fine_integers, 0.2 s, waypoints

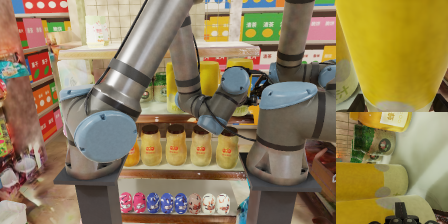R 393 -264 91, 30 87 -38, -2 -40 -92, 0. L 339 -204 68, 85 -22 -49, -25 -97 0, 87. Camera -574 -11 380, 93 8 -36, 7 -100 -2
39315,-26425,9122,-19644,2160,-2870,17,33880,-20447,6824,25853,-3294,15193,8727

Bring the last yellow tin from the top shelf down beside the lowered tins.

40735,-26537,9042,-19661,1989,-2788,1,35504,-21006,6955,25823,-3064,15306,4760
